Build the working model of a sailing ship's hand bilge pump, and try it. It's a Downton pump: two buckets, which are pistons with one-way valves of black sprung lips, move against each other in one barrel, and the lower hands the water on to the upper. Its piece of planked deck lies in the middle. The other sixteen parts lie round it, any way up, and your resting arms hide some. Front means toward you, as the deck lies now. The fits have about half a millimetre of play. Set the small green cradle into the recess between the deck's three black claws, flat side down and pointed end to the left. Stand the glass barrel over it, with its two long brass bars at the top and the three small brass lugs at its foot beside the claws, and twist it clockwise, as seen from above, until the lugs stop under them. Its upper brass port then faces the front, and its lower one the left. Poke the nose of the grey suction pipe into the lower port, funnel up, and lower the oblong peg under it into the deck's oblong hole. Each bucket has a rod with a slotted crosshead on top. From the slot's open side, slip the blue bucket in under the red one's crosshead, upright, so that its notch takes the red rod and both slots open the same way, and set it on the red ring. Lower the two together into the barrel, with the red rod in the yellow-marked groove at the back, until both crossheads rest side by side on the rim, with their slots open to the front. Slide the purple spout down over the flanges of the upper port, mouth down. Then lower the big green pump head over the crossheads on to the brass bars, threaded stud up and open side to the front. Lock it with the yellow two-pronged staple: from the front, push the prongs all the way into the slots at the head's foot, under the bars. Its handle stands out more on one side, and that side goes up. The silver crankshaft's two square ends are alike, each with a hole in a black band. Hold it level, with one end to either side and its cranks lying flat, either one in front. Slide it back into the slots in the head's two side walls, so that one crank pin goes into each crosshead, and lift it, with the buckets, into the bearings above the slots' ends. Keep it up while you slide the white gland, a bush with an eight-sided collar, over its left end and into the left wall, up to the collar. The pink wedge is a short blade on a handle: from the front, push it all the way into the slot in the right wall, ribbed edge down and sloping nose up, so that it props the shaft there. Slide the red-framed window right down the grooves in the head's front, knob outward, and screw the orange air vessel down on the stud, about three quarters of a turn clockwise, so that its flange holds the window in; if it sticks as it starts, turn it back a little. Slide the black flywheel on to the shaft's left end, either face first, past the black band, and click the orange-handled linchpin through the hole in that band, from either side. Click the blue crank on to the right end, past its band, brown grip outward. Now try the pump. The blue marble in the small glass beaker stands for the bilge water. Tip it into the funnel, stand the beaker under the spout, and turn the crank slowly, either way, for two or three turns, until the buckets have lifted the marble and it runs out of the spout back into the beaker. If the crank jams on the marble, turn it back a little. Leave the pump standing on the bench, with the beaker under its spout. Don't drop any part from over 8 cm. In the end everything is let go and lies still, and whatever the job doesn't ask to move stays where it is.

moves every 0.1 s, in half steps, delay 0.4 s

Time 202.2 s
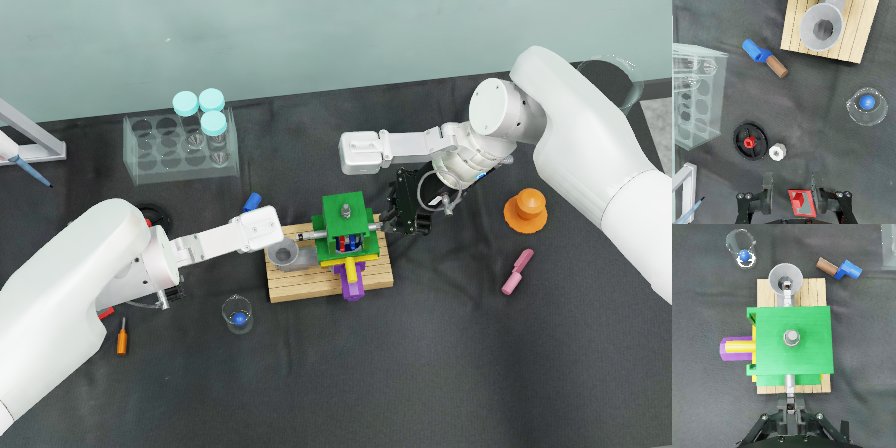C564 R516743369452587494485499599007e586663306 L448742356495592539525539411037e406664269

L487512518484530522500
L487514518483530519500
L487516518483530517500
L485520518483528517500
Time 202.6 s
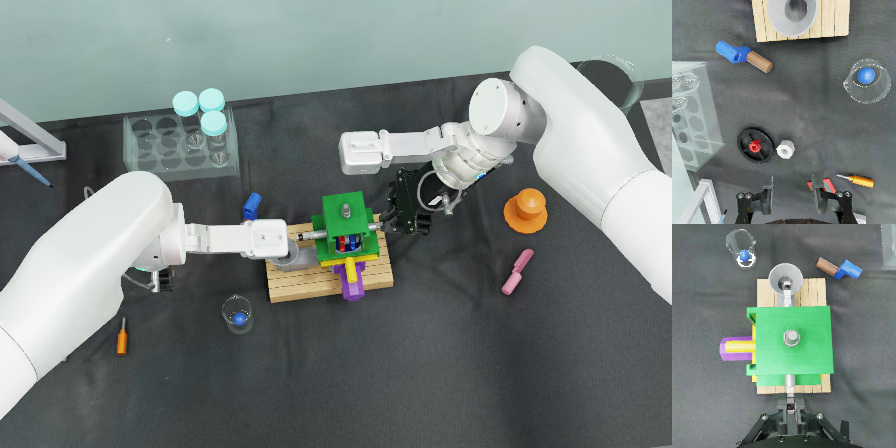C564 R516743369452587494485499599007e586663306 L446745360488594532499532405037e413659276

L485522516483528517500
L485528514483528515500
L486532510484526513500e546500530
L489526506486518510500e539498523
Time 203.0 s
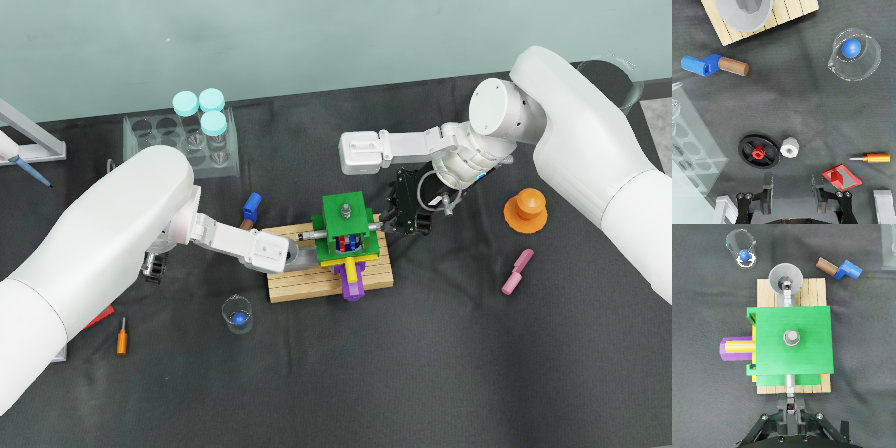C564 R516743369452587494485499599007e586663306 L443748363482596523475518405037e420657283

L488516508493510507500
L491514507497504504500
L492520501
L496518499498504502500
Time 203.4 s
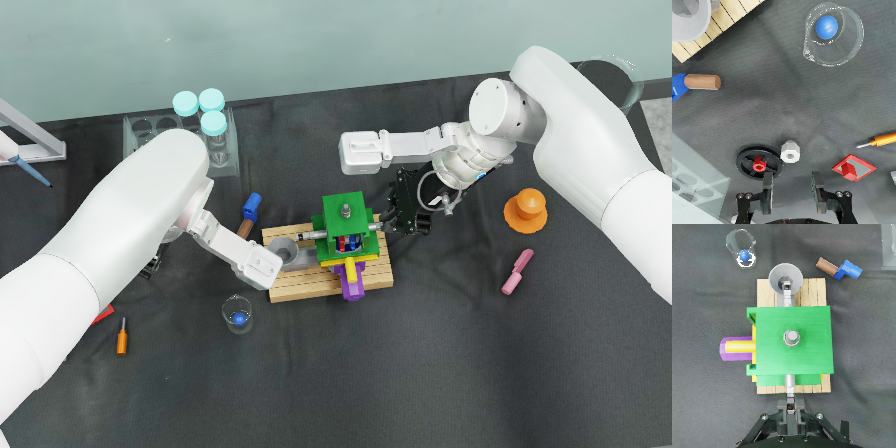C564 R516743369452587494485499599007e586663306 L442753365477596516457505410037e427658288

L496516501e515500509
L494516501497504504500e519498509
L491510503
L498504502
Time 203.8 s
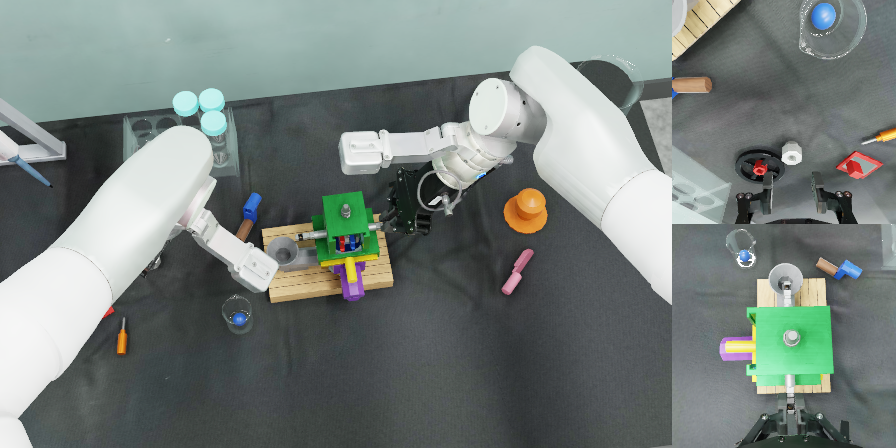C564 R516743369452587494485499599007e586663306 L440756366476596515454503411037e430659290

hold
hold
hold
hold
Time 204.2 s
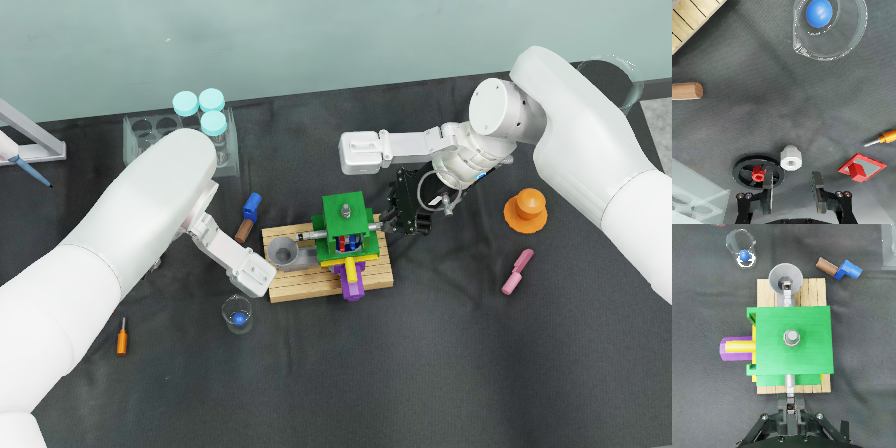C564 R516743369452587494485499599007e586663306 L440758366475596515453501412037e432659291

L496518501
L493528503498500498500
L492524501
L494518501
L495518503
L496518501
L496512501
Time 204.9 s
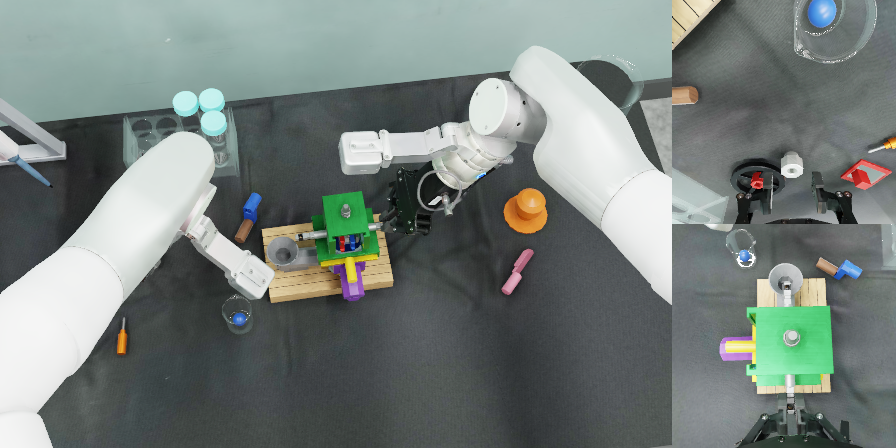C564 R516743369452587494485499599007e586663306 L439762367476596514453501412037e433661291

L496510501
L495512503
L494514501
L496514501
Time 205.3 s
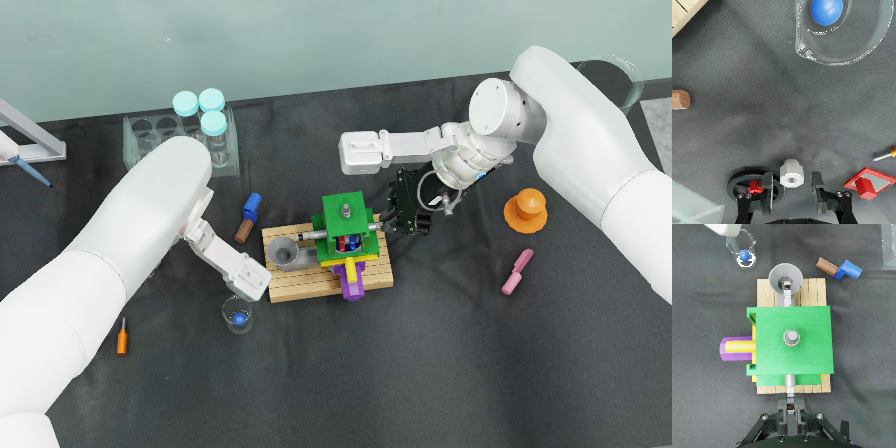C564 R516743369452587494485499599007e586663306 L438765367476596514453501412037e434664291

L496508501
hold
hold
hold
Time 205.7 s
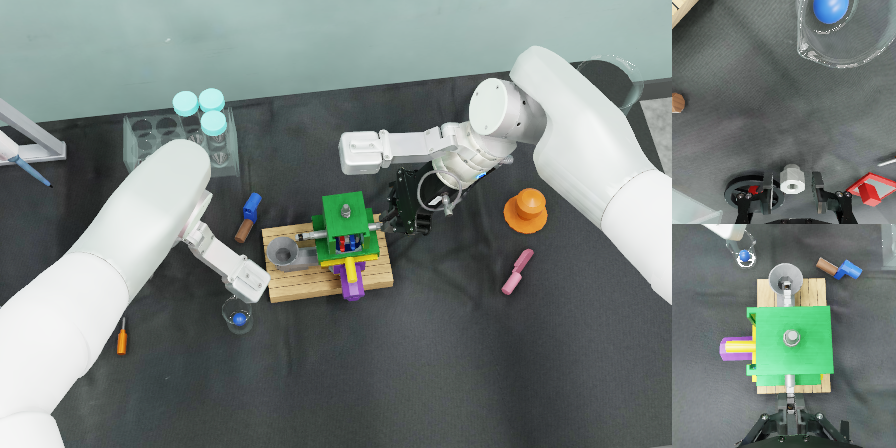C564 R516743369452587494485499599007e586663306 L437767367476596514453501412037e434665292

hold
L500500500500502500463
L500500500500502500463
L500500500500500500475
L500500500500500500477
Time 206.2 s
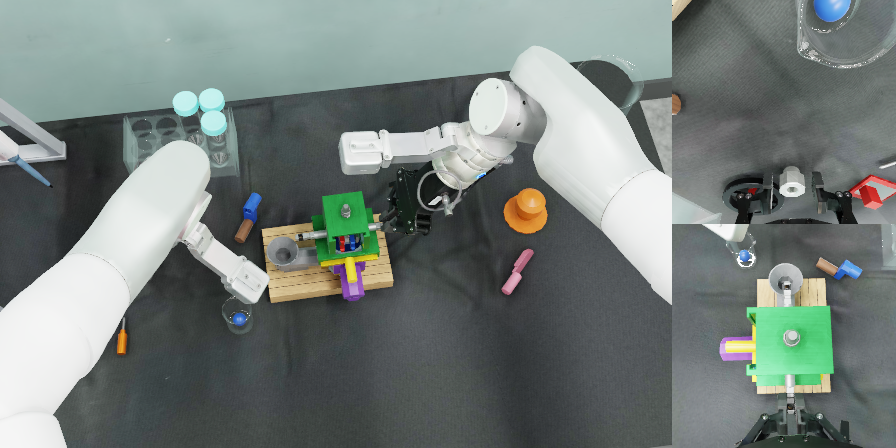C564 R516743369452587494485499599007e586663306 L437767367476596514453501412037e435666292

L500500500500500500477
L500500500500500500477
hold
hold
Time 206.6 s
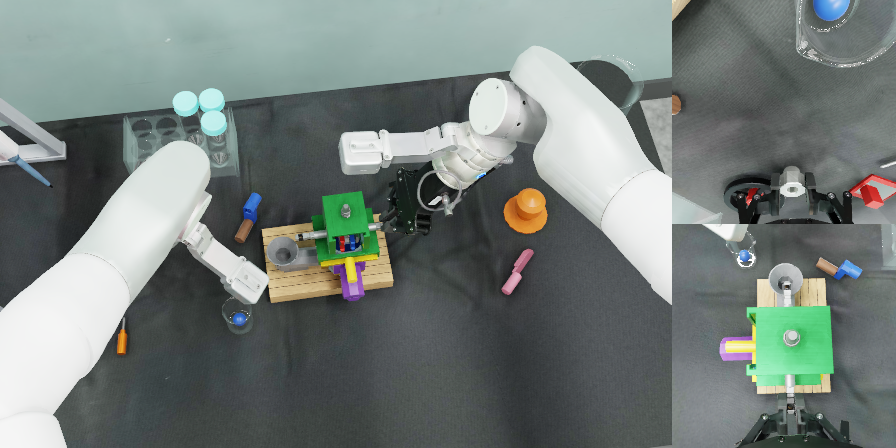C564 R516743369452587494485499599007e586663306 L437767368476596514452501412023e434665292

L500488500
L500474500
L500466502
L499466504
L500478502
L500490502
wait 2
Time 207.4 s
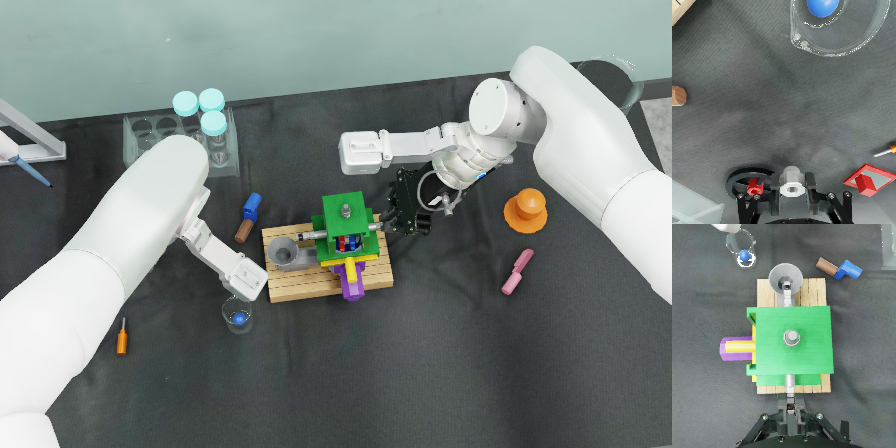C564 R516743369452587494485499599007e586663306 L437763367476596514452500412023e433663291

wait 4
L504484490
L506472479
L507462469
L507462461
L507462457
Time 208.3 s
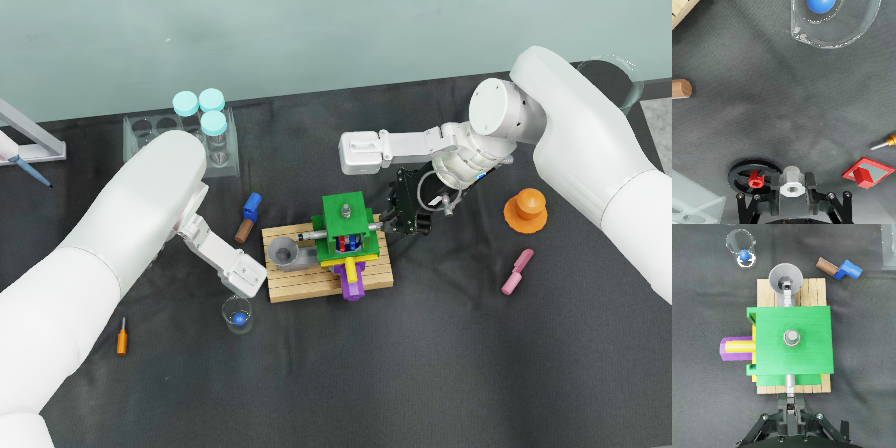C564 R516743369452587494485499599007e586663306 L437761366476596514452501412023e432660290

L506462454
L505466460
L503470468
L501484482
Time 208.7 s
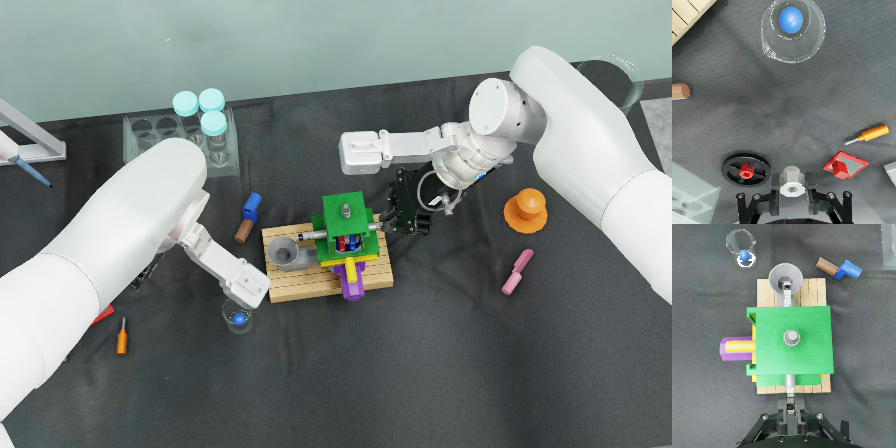C564 R516743369452587494485499599007e586663306 L439754359476596514453501412023e426654286

L499494496
hold
hold
hold
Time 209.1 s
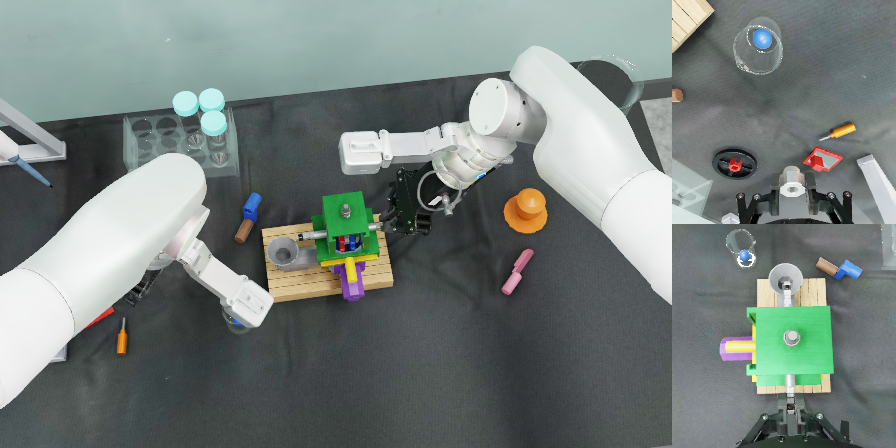C564 R516743369452587494485499599007e586663306 L441748353476596514452501412023e422649283

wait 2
L503506492499502496490e496500497
L517516474495504483490e482500485
L535526449490506464490e463502469
L559524427487506445490e447502452
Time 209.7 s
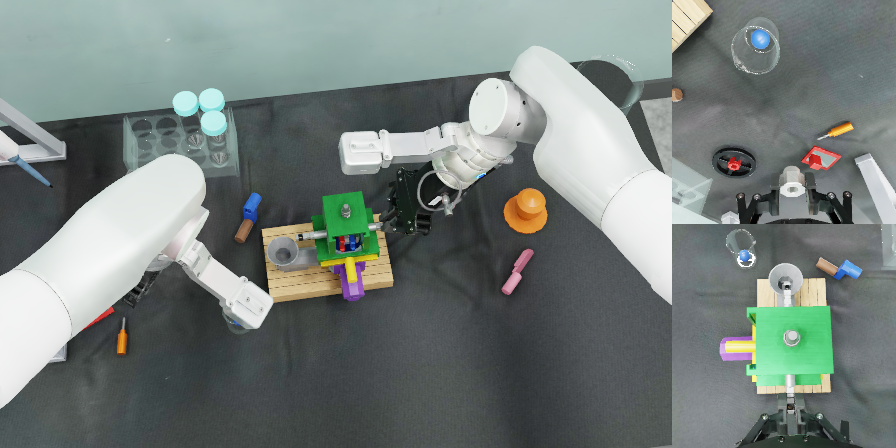C564 R516743369452587494485499599007e586663306 L440748353476596514452501412023e420649282

L586510413488504427490e437504439
L608480411492500413490e434508426
L620442417498494404490e433512416
L621398433503488399490e438514410
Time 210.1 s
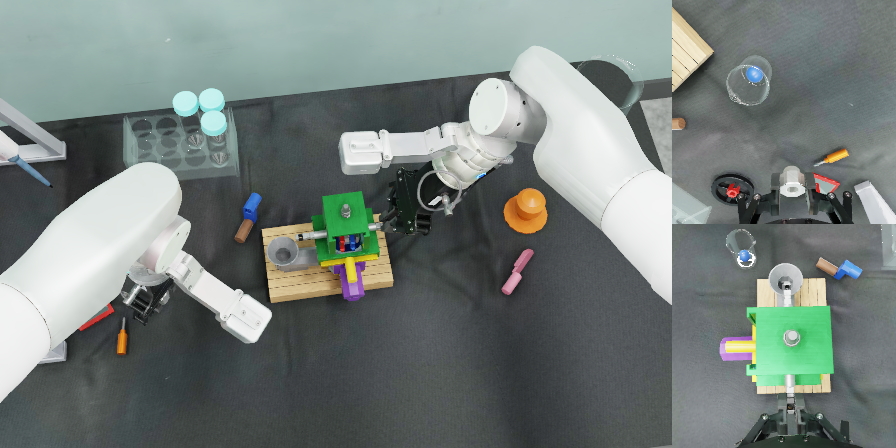C564 R516743369452587494485499599007e586663306 L449752344501600508450508414023e415649276

L603364455507482400490e448516410
L575346476510476408490e458516416
L542350489509474420490e468516424
L519376495508478439490e478514439
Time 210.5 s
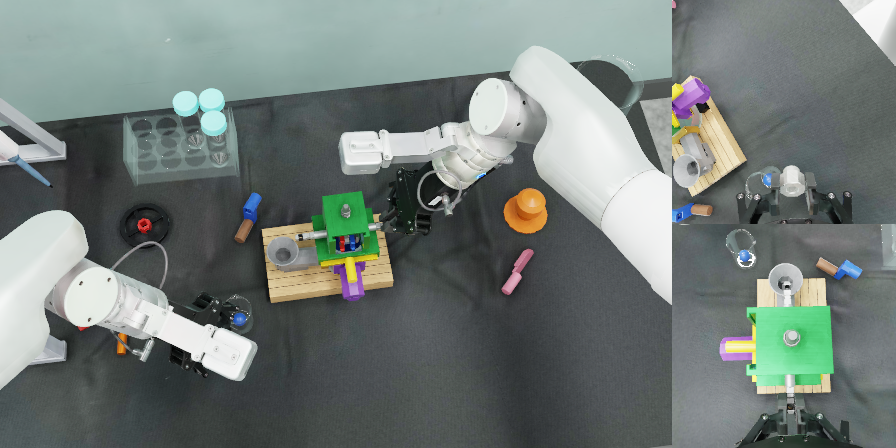C564 R516743369452587494485499599007e586663306 L474741328564577507467536413023e403651261

L504424499506486463490e488510463
L500468498503496484490e494504485
L500492498
hold
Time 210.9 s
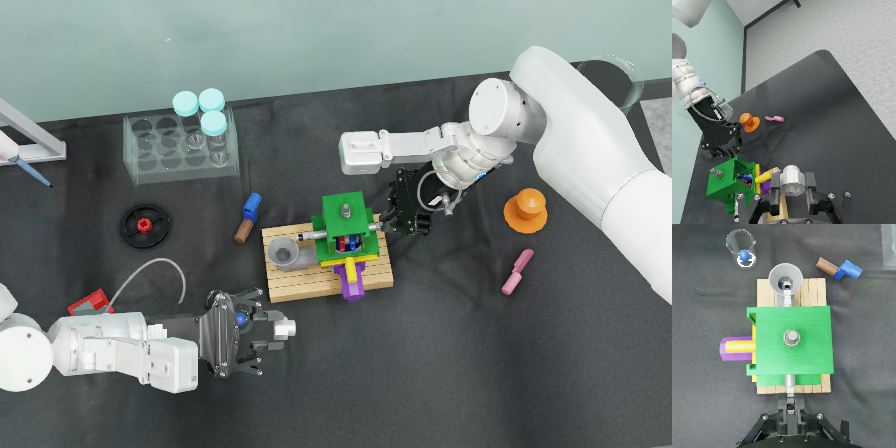C564 R516743369452587494485499599007e586663306 L485711325593529525507550414023e396654248

hold
hold
L497514518
L492528535
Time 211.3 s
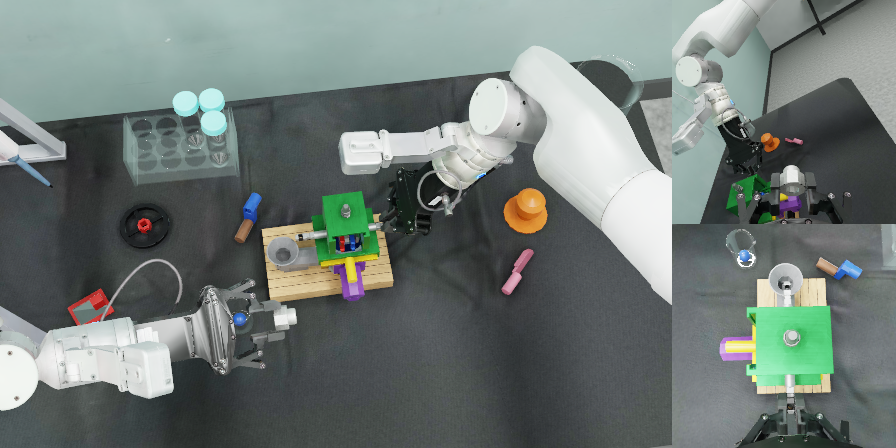C564 R516743369452587494485499599007e586663306 L485707325594523526512550414023e395655246

L492544547
L491550553e517528554
L495540540e512532535
L493540539
L492544547
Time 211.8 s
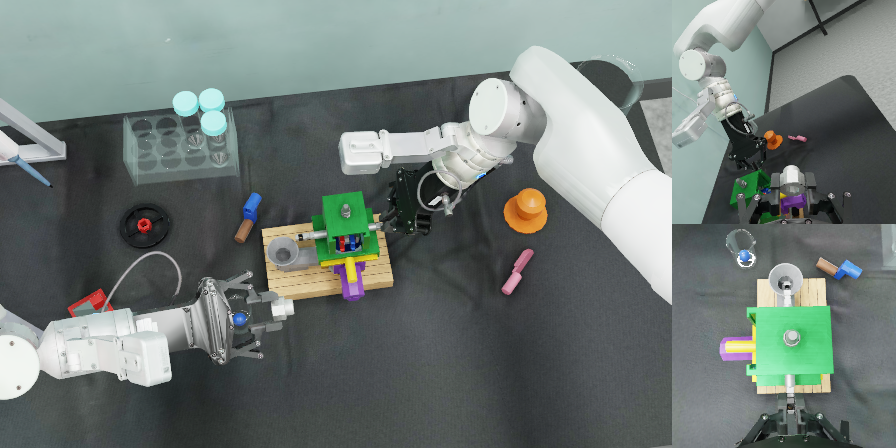C564 R516743369452587494485499599007e586663306 L484711331594522527513551415023e397656251

L493540541
L495542542
L494546550
L495542540
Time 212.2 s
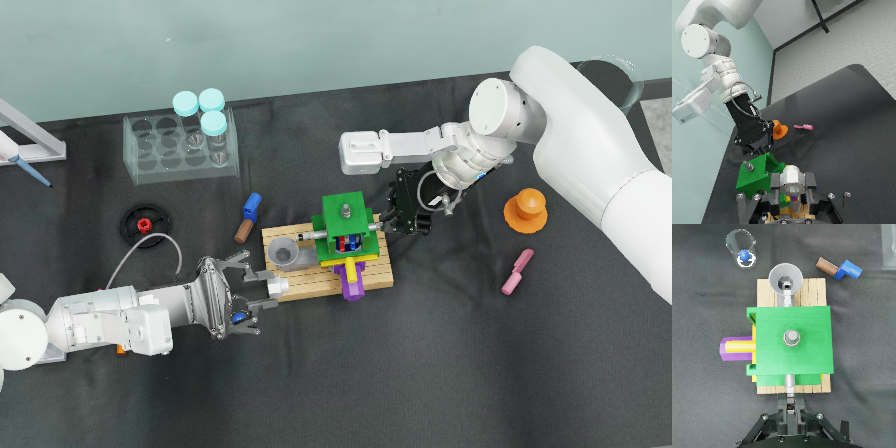C564 R516743369452587494485499599007e586663306 L482719340594522527513550415023e401661260

L495542542e527542531
L492542547e533552532
L495538542
L496536534
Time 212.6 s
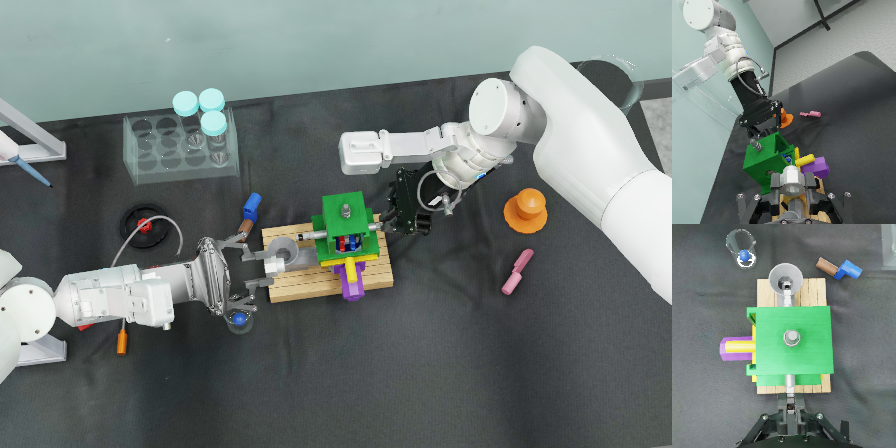C564 R516743369452587494485499599007e586663306 L480727349594522527513550414023e407667270

L497530532
L497528528
L498522522
L499518518e517532505
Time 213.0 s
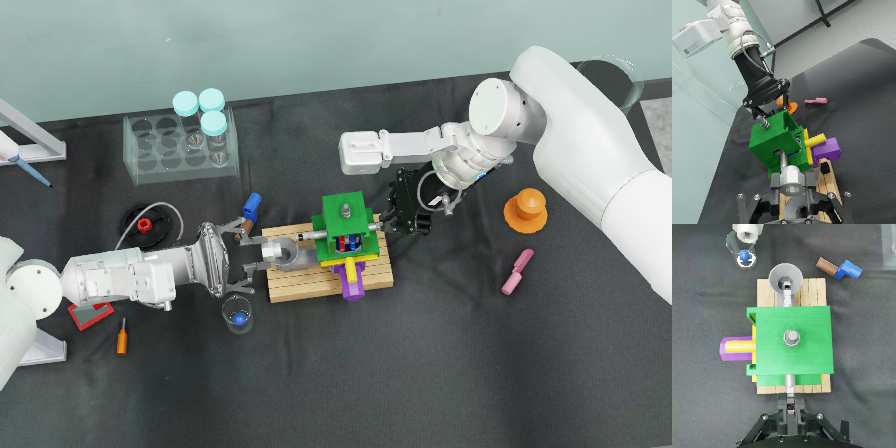C564 R516743369452587494485499599007e586663306 L478734357594522527513550414023e413675275

L500512512e508526499
L507506509
L513506506
L517504507
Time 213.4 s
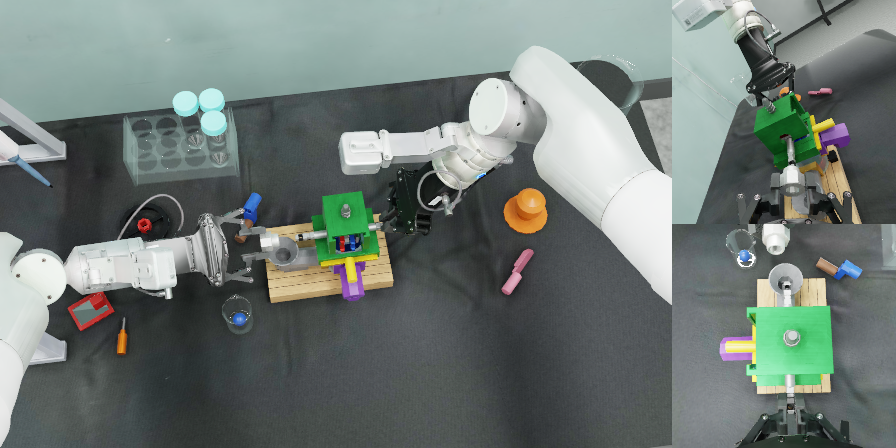C564 R516743369452587494485499599007e586663306 L478738361594523526512550414023e418680279

L515504507
L515504507
L510504504e499508496
L504504501e495506493
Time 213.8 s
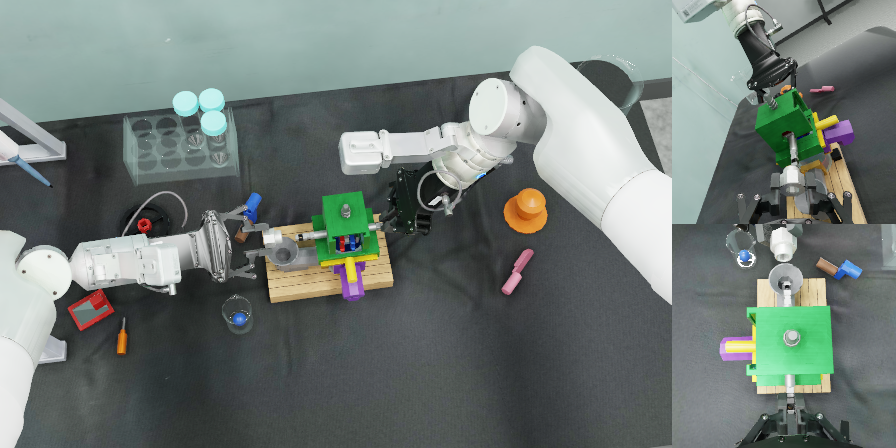C564 R516743369452587494485499599007e586663306 L479739363594522527512550414023e420684279

L500500500
hold
hold
hold
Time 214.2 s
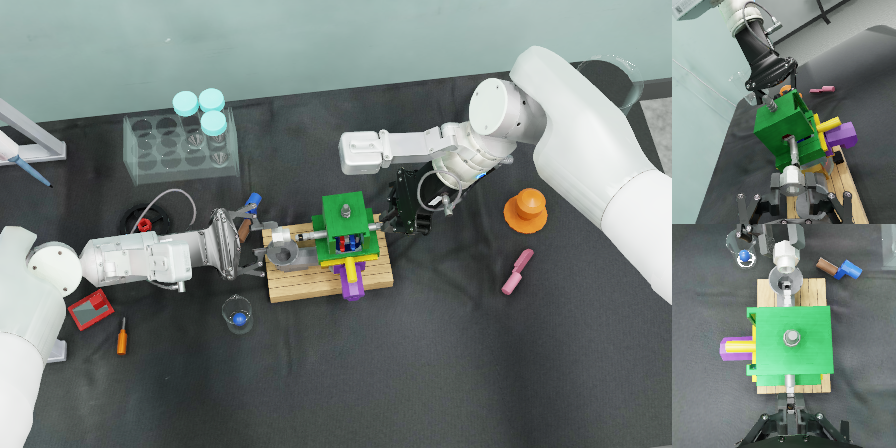C564 R516743369452587494485499599007e586663306 L481740364594522526512550414023e421685280

hold
R500498500
R500496500500500502493
R500492500
R500490500
R500486500
R502484502
R502484502
R500484502
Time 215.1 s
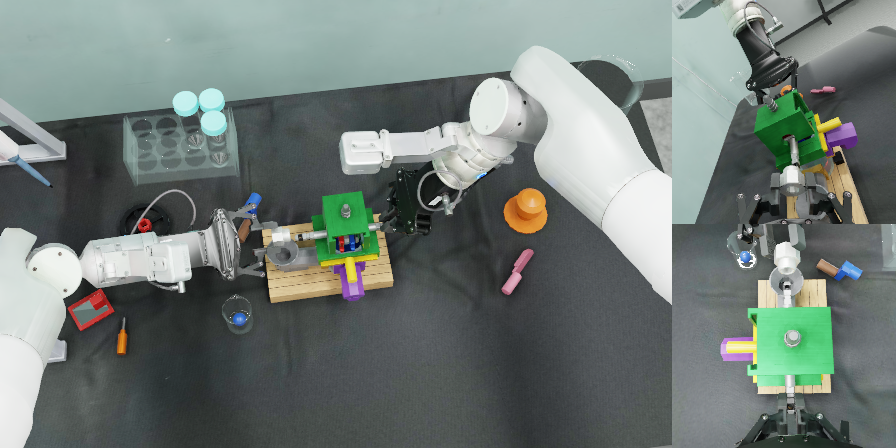C564 R516743368452587493485499599007e586663306 L481740364594522526512550414023e421685280

R500488502
R500492502
R500496500
R500496500
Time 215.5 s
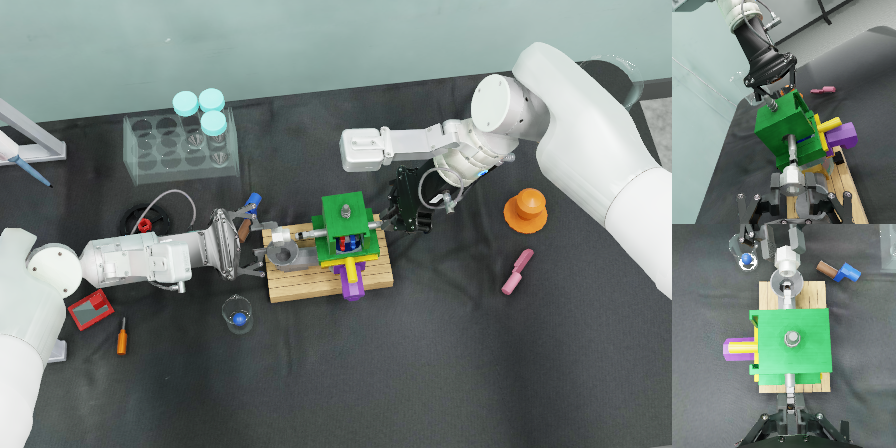C564 R516741368452587493485499599007e587662306 L481740364594522526512550414023e421685280

R500496502
hold
hold
hold
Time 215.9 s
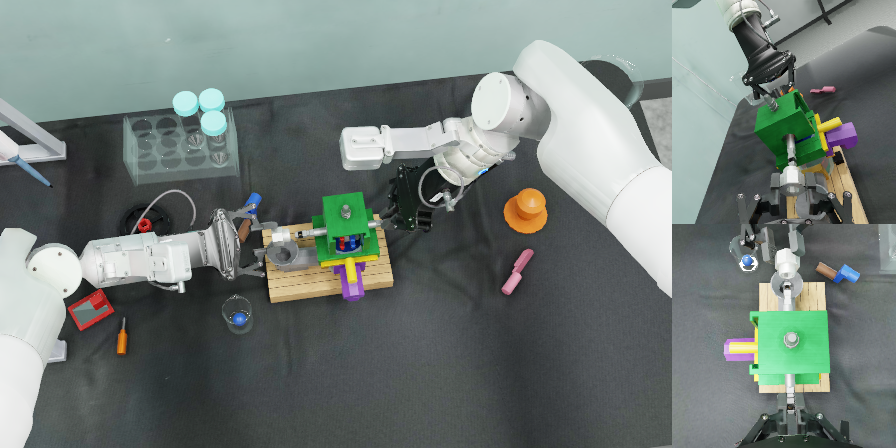C564 R516741368451587493485499599007e587662306 L481740364594522526512550414023e421685280

hold
hold
R500500498498500502493
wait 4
L504500501502498500490
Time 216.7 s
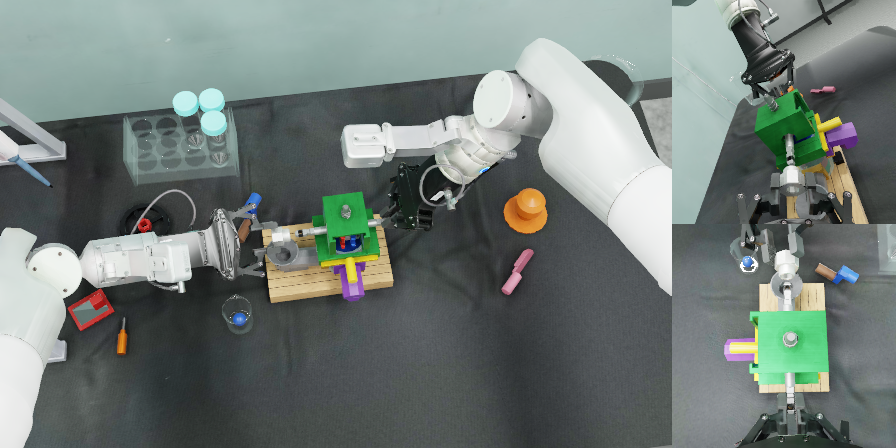C564 R516740368451587493485500599007e587662306 L481740364594522526512550414023e421685280

L508502501502496500490
L508502499
L508500499
L508500501
L508500499
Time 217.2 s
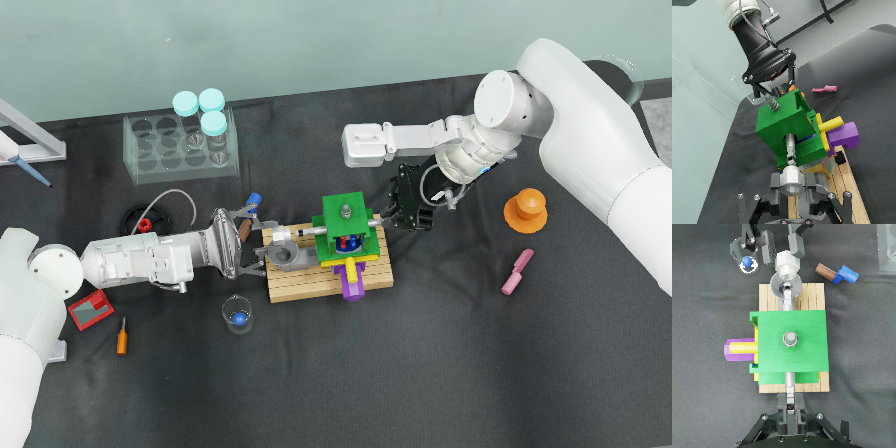C564 R516740368451587493486500599007e587662306 L482740364593522528514551415023e421685279

L508500499
L508500499e497510493
L508500501e497512493
L506498501
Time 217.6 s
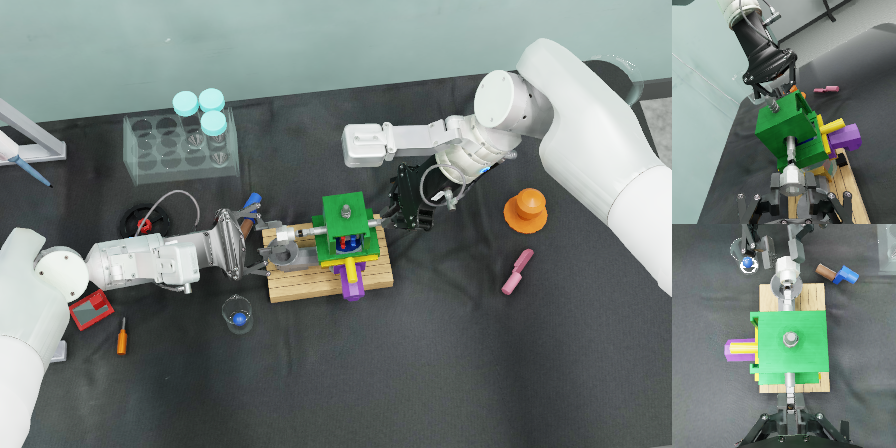C564 R516740368451587493486500599007e587662306 L483740364593522529514551415023e420684279

hold
hold
hold
hold
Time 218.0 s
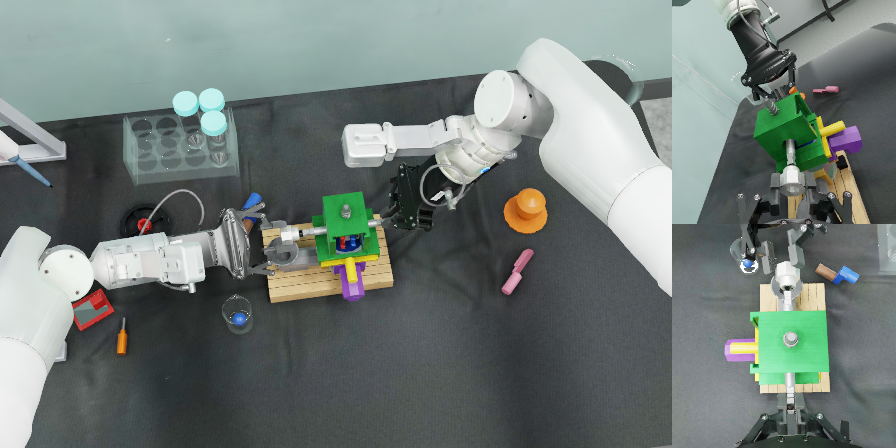C564 R516740368451587493485500599007e587662306 L484740364593522528514551415023e420685279

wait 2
L510500502
L518500503
L524498502
L522498502
L514498500
L510500500
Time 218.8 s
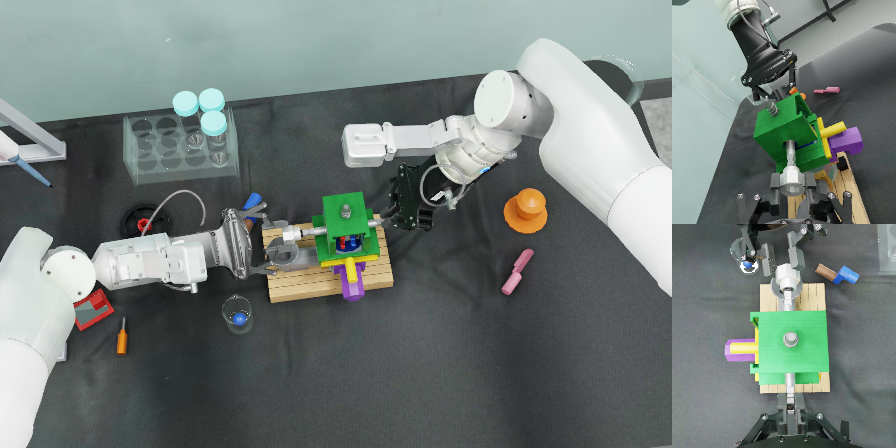C564 R516740368451587493485500599007e587662306 L485740364593522529514551415023e420686279

L508500501
L510500502
L512498502
L514498502
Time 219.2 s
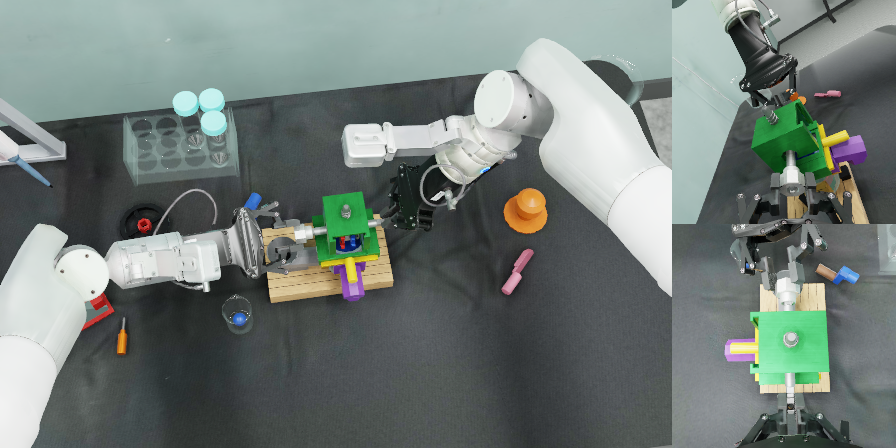C564 R516740368451587493485500599007e587662306 L488740365593522529514551415023e421685279

L516498501e500506498
L514498500e499508496
L506498501
hold
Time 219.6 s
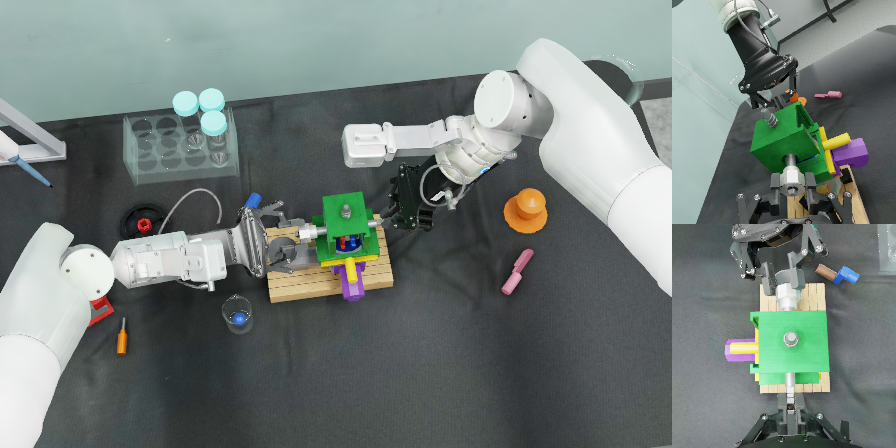C564 R516740368451587493485500599007e587662306 L490740365593522529514551415023e421686280

hold
hold
hold
L504498501500502502490
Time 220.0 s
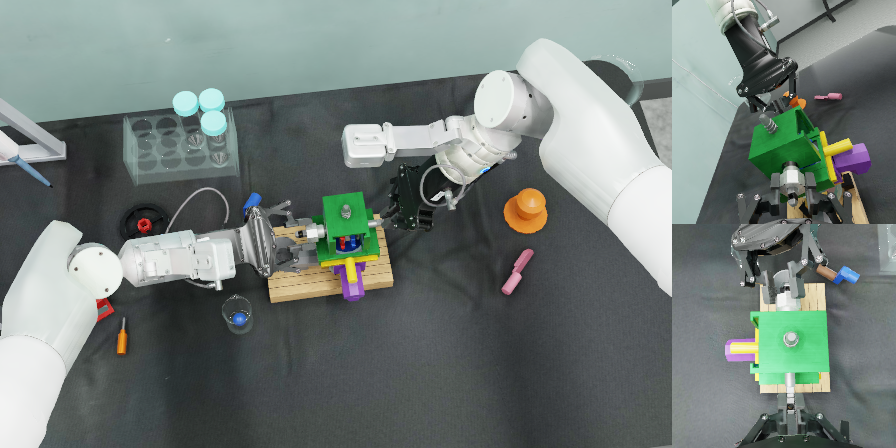C564 R516740368451587493485500599007e587662306 L492740365593522528514551415023e422686280

L506496501497502504490
L508496503
L508496501
L508496501
L508496501
L510498502
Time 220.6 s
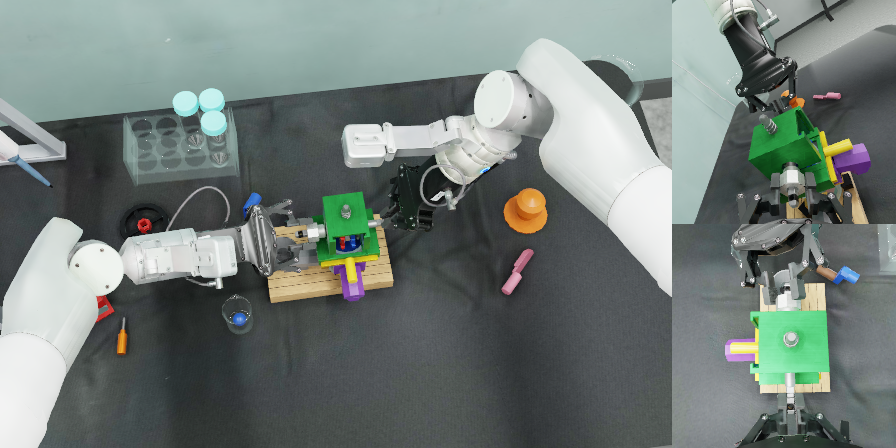C564 R516740368451587493485500599007e587662306 L492740365593524527512550414023e422686280

L512498502
L514498502
L516498501
L516498501
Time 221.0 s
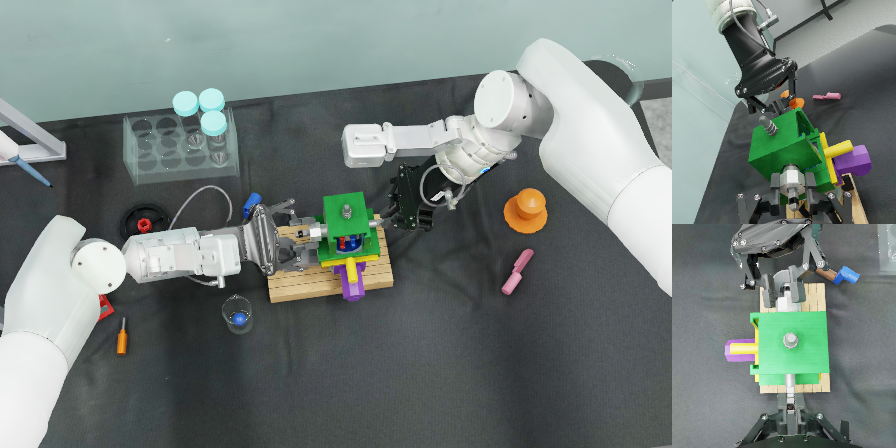C564 R516740368451587493486500599007e587662306 L493740366593524528512550414023e422686280

L514498500
L514498500
L514498500
L514498498
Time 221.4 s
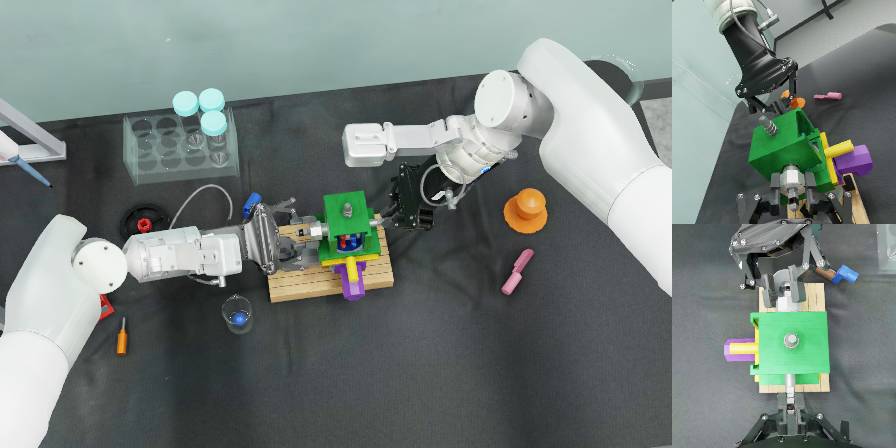C564 R517740369451587493486500599007e587662306 L493740366593524528513550415023e422686280

L514498498
L514498498
L513498498
L513498498
L513498498
L513498498
L513498498
L513498498
L510498500
L506498499
L502498500498502502490
L500496500
hold
L504496501
L504498501
L504498501
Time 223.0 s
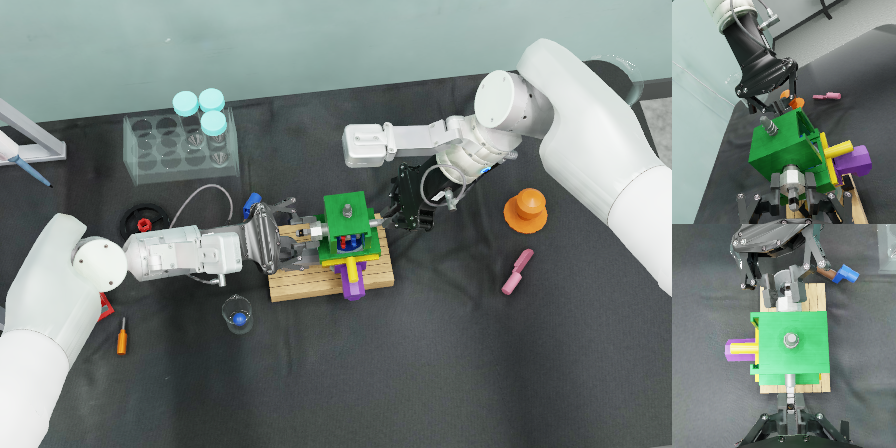C564 R517740368451587493486500599007e587662306 L493740366593525527511549414023e422686280

L504498503
L504500503
L504498503
L506498503
